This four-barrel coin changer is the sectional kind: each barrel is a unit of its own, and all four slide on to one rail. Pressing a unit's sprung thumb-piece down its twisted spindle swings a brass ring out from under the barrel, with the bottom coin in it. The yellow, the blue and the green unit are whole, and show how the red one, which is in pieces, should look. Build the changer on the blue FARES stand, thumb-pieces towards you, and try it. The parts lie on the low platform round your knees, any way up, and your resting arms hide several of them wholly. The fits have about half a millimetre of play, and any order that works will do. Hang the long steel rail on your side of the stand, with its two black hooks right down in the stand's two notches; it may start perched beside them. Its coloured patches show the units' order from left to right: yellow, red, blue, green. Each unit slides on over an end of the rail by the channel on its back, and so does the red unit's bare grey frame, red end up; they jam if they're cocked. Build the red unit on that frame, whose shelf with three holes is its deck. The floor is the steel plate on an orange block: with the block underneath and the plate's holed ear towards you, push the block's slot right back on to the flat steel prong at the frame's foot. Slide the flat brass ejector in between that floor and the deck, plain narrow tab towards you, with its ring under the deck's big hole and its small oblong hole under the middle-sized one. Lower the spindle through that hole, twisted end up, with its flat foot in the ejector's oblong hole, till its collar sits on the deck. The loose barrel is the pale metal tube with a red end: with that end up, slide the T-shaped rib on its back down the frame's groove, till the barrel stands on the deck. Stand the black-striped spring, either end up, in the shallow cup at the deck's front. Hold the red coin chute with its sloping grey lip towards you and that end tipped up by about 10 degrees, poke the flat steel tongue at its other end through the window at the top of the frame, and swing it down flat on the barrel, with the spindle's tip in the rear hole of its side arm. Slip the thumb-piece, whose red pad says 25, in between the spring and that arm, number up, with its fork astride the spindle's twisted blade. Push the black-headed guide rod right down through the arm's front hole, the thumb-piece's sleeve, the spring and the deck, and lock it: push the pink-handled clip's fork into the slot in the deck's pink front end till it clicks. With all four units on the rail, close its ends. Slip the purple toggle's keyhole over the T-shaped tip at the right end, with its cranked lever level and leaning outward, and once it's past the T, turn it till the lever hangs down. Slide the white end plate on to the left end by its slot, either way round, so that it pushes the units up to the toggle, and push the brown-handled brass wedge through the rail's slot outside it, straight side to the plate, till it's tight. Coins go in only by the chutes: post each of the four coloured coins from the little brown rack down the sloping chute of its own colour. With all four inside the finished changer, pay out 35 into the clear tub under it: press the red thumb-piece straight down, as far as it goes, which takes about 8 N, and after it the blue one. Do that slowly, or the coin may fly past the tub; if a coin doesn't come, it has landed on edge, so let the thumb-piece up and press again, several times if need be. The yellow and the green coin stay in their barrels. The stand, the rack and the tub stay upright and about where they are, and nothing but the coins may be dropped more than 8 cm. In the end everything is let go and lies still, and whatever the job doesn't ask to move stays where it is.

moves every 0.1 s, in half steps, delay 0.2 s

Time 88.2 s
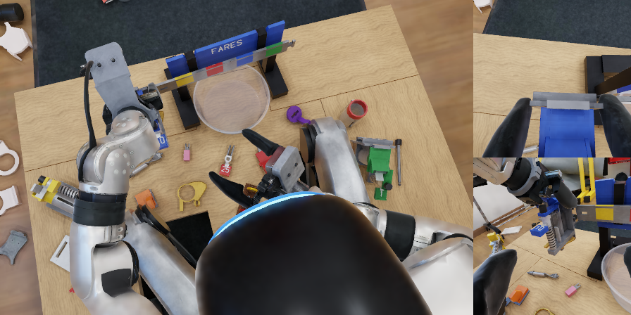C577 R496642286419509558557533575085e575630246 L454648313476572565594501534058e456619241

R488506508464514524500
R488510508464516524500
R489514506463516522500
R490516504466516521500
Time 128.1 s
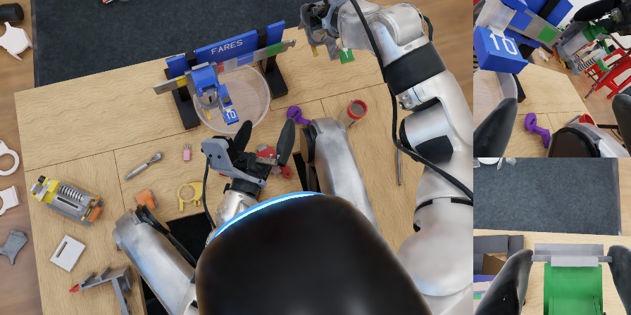C577 R538642352485573567596494528058e563604284 L514654303534504594574437476083e484642218

R492502488487496501490 L512492498
R491498490488496502490 L504494500
R490492492490496503490 L503496499
R489492491490496503490
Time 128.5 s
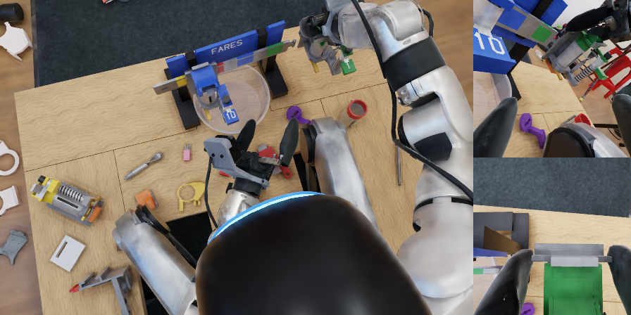C577 R538646348485580557595496531058e562603285 L516653303535503593573436475083e484642218

R490492492490496503490
R492492494492496503490
R492492493492496503490
R494492493493498501490
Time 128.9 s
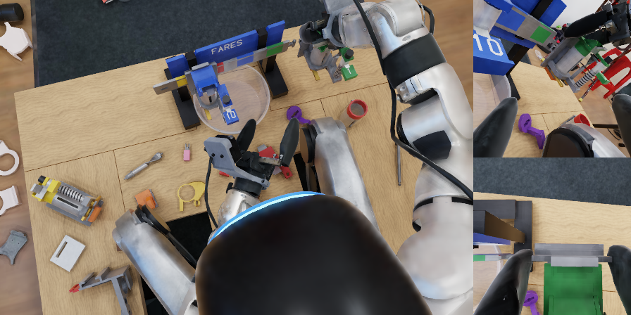C577 R538649344483585550594500534058e561602285 L516653303536503593573436474083e484642218

R494488500
R491484505
R491482507
R491482507
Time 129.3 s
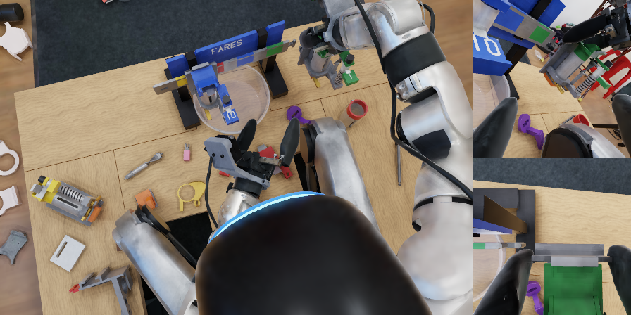C577 R538650343483587547594500534058e561602285 L516652303536503593573436474083e484642218

R488480508
R488480508
R488480508
R488482508
R489482506
R488482508
R488482508
R488482508
R488482508
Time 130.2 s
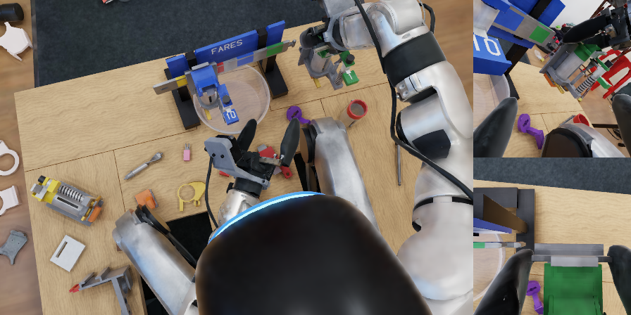C577 R538650343483587547594500534058e561602285 L516652303536503593573436474083e484642218

R490482509
R490480509
R488480508
R488480508
R490480509
R488480508
R488480508
R488480508
R488480508
R488480508
R491486507
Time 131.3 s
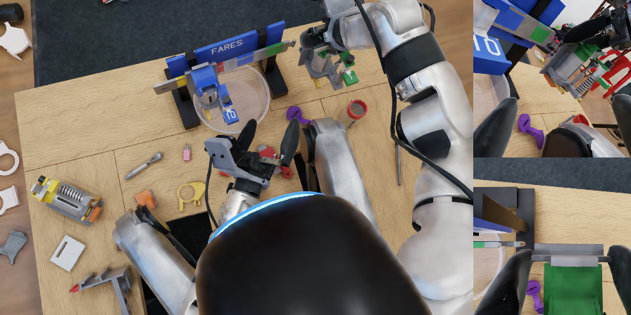C577 R538649343483587547594500534058e561602285 L516652303536503593573436474083e484642218

R496492505
R499496502
hold
hold
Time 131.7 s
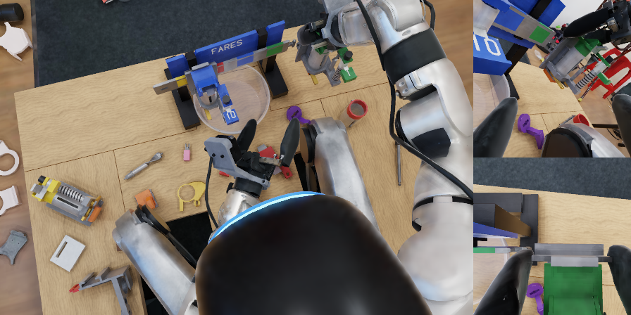C577 R537648344482586547594501534058e561602285 L516652303536503593573436474083e484642218

R496496498506500500490
R493494497514500502490
R492492499512500503490
R490484504509500504490
R494486508505502504490
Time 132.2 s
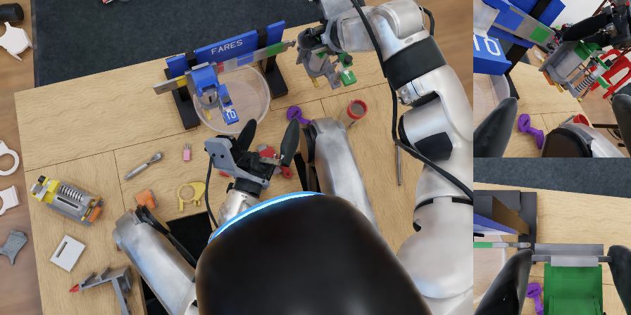C577 R537649342482585550594499535058e562603284 L516652303536503593573436474083e484642218

R498492506
R500494504
R500494504
R500496504
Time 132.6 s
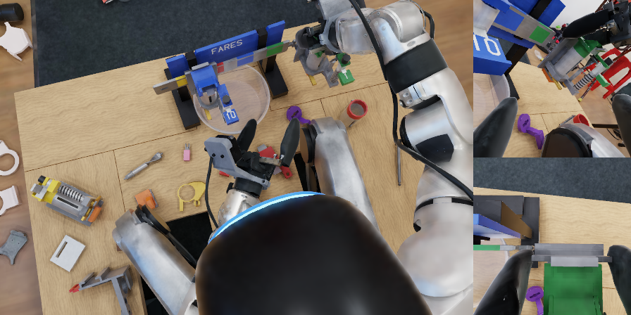C577 R536648343482584552594499534058e563604284 L516652303536503593573436474083e484642218

R500496504
R500496504
R500496504
R500496504
R501496503
R499496502
R498496504
R499496502
hold
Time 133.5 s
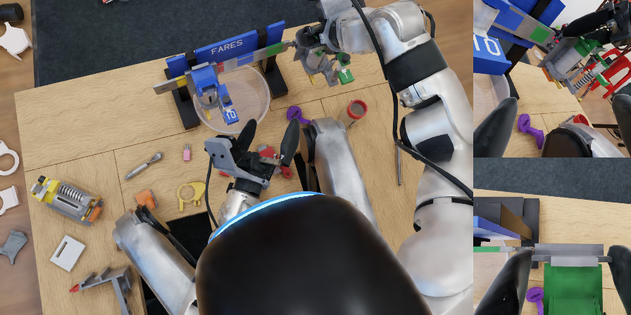C577 R536647343482583552594500534058e563604284 L516652303536503593573436474083e484642218

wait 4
R497498501
R494498500503498499490
R492500499
R488500497
R491504496
R490504494
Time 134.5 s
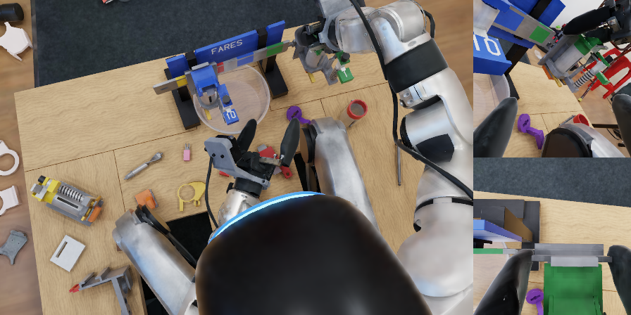C577 R535646343482583553594499534058e563604284 L516652303536503593573436474083e484642218

R490504494
R488504493
R490504494
R492504494
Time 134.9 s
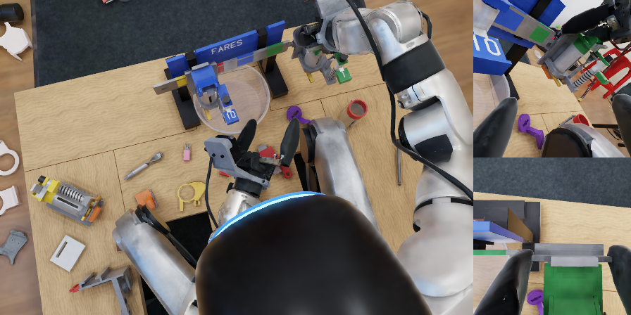C577 R535646343483583554594498534058e563605284 L516652303536503593573436474083e484642218

R493504497
R493504497
R493504497
R493504497
R493504497
R494504498
R494504498
R496502498
